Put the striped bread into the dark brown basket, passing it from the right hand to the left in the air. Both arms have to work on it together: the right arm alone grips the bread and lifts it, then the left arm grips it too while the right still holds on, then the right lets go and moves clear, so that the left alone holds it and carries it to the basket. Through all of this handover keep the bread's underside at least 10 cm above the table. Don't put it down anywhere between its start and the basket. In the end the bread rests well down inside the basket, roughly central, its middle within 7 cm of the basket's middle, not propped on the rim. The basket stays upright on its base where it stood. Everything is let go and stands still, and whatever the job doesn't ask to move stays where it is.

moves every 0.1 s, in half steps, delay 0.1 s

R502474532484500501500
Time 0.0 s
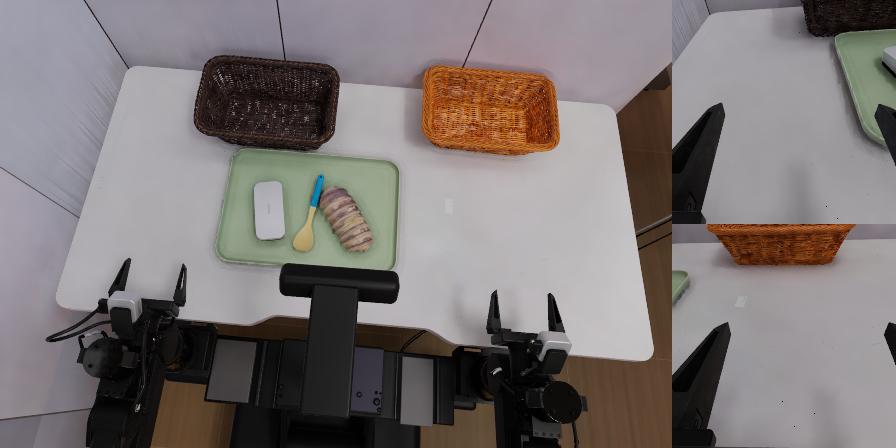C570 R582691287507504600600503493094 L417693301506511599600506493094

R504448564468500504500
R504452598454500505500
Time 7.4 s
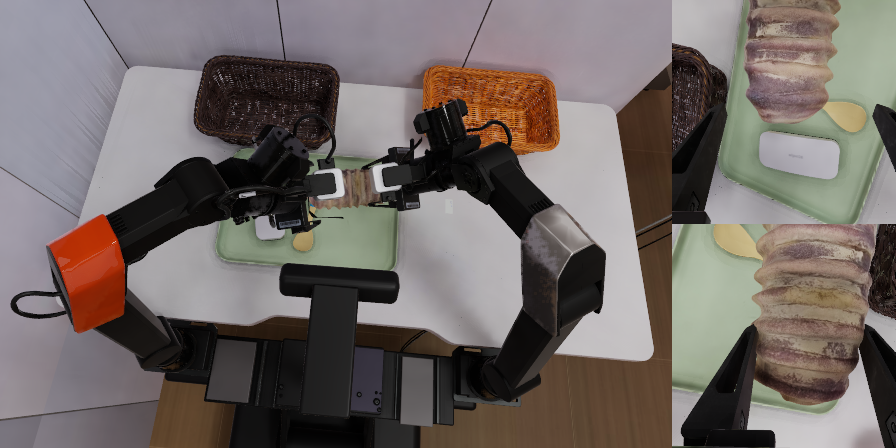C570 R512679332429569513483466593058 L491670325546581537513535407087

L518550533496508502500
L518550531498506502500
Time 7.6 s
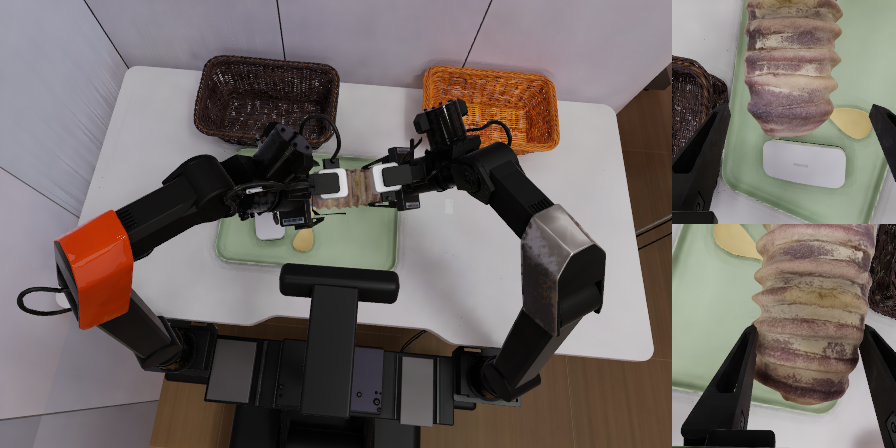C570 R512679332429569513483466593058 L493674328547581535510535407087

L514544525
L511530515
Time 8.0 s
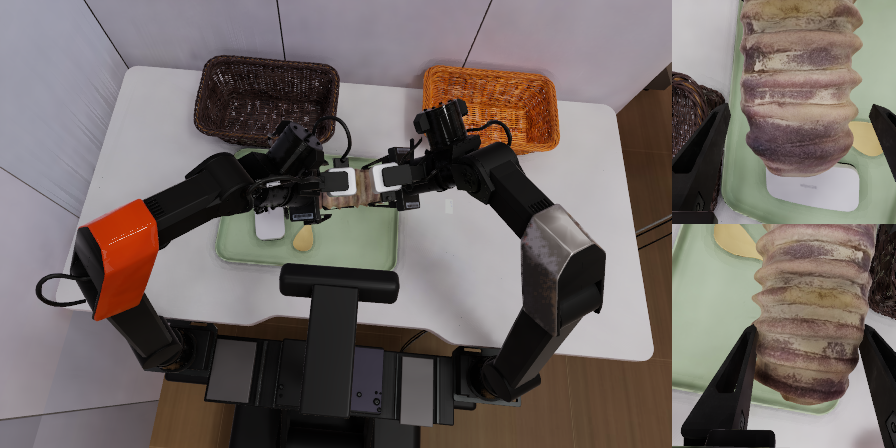C570 R512679332429569513483466593058 L495679331547581535508535407087

L498506504498500500460
L498502502498500500460
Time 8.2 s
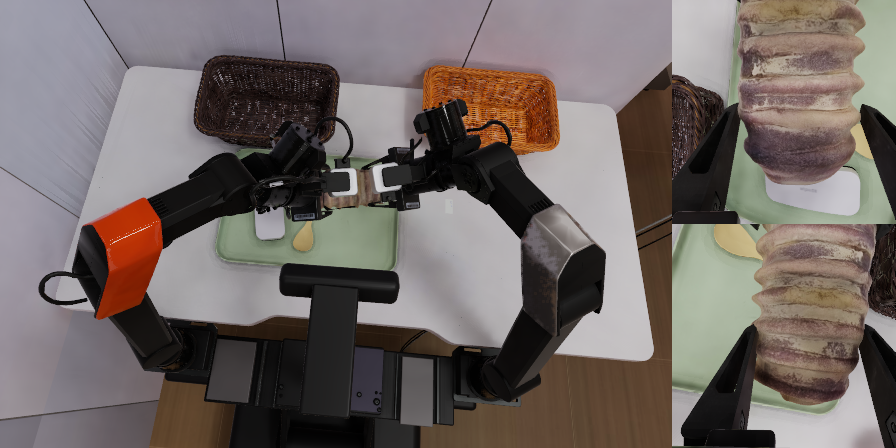C570 R512679332429569512483466593058 L496680332547581534508535407064

L498500502498500500460
L498500502500500500460
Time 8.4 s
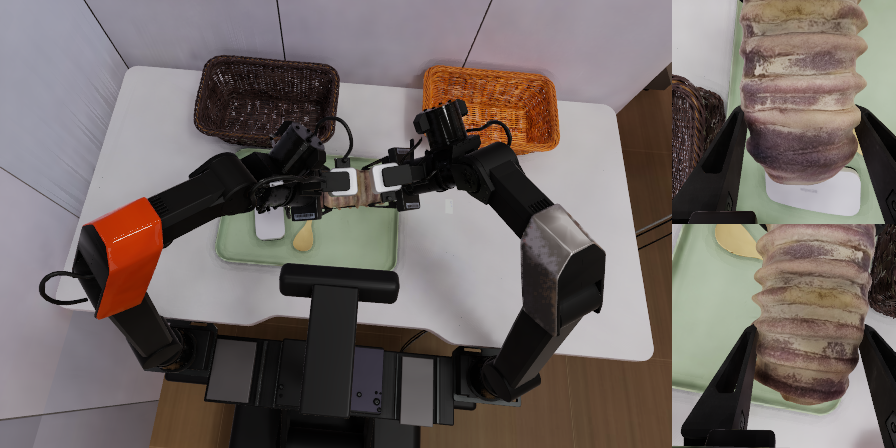C570 R512679332429569512484466593058 L496680332547581534508535407064

L498504502498500500460
hold
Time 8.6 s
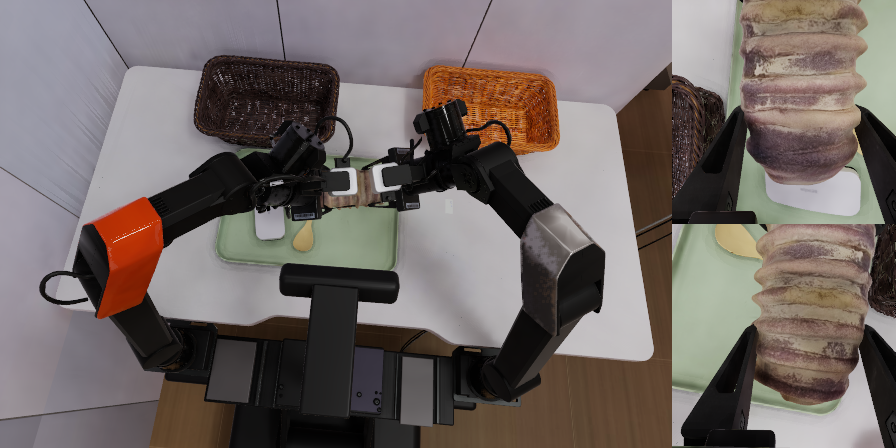C570 R512679332429569512484467593058 L496680332547581534508534406064

hold
hold
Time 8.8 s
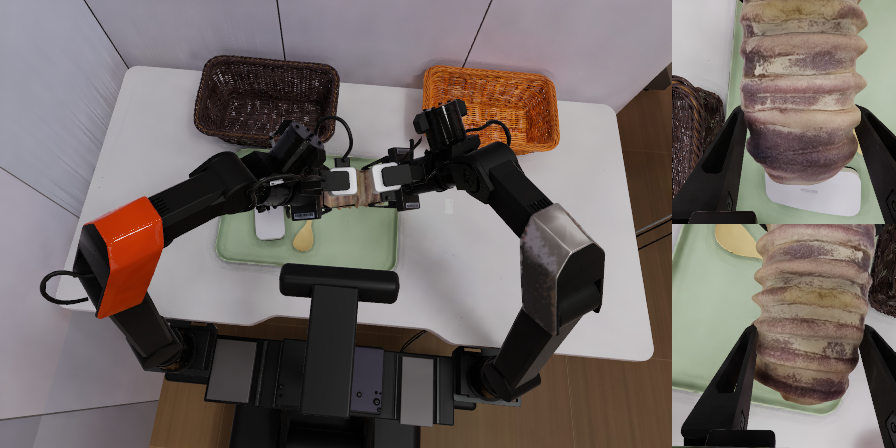C570 R512679332429569512484467593058 L496681332547582534508534406064

hold
R500500500500500500523
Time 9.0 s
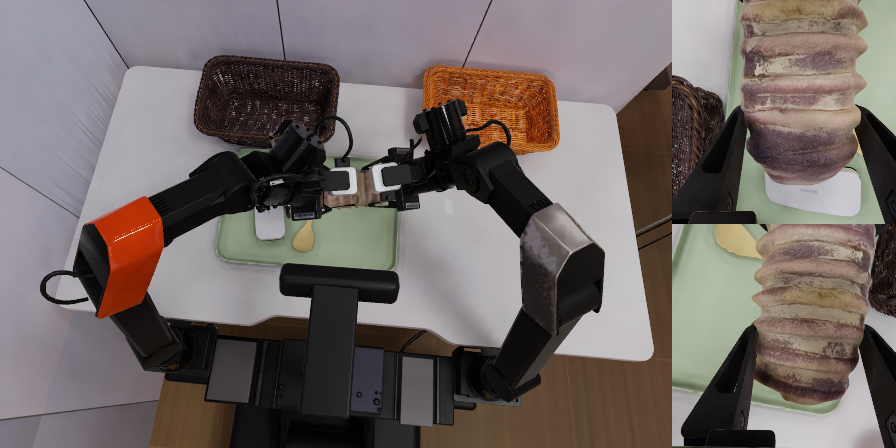C570 R512679332429569512484467593058 L496681332547582534508534406064

R500500500500500500523
R500500500500500500518
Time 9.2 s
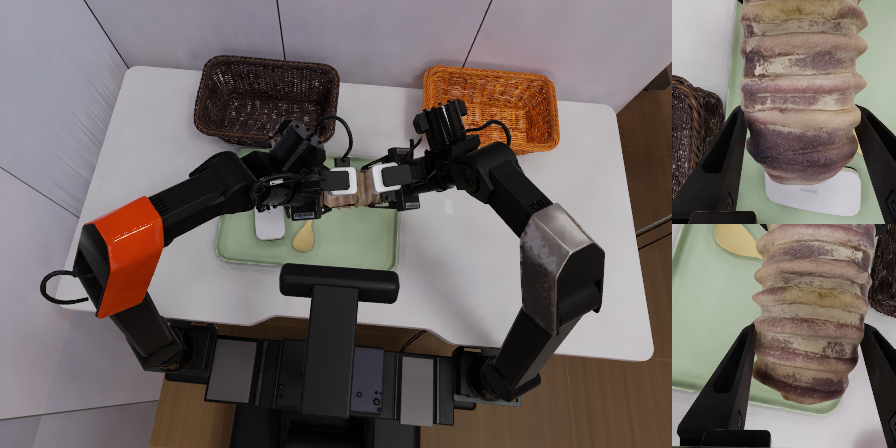C570 R512679332429569512483466593076 L495681332546582533508534406064

hold
L502496498
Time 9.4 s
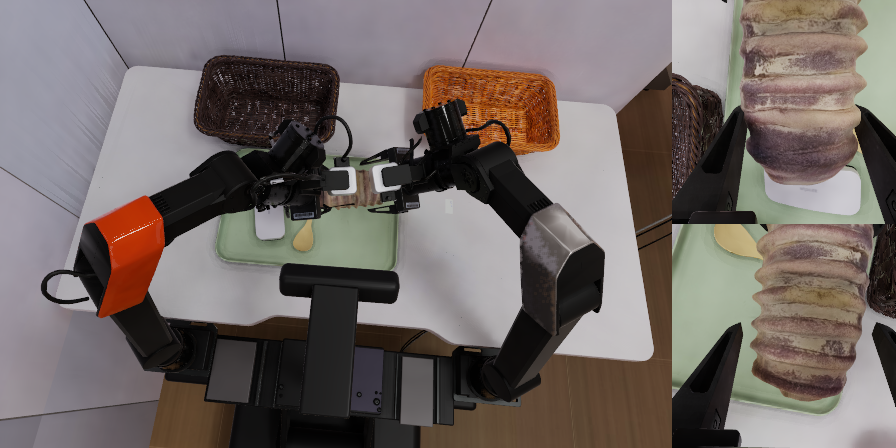C570 R512679332429569512483466593078 L495681332546582533508534406064

hold
hold
R512490497500500500515
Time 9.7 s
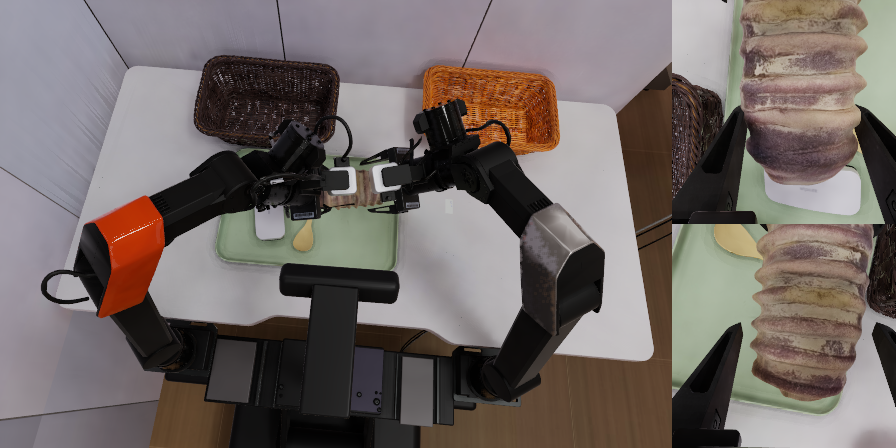C570 R512679332429569512483466593078 L495681332546582533508534406064

R524478494500500500515
R546458493500500500509
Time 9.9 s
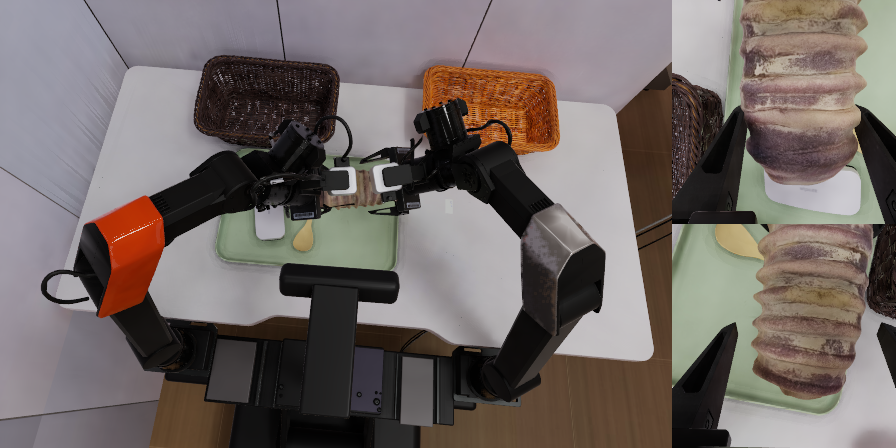C570 R513678332429569512483466593092 L495681332546582533508534406064

R560446494
R568442496 L485498519
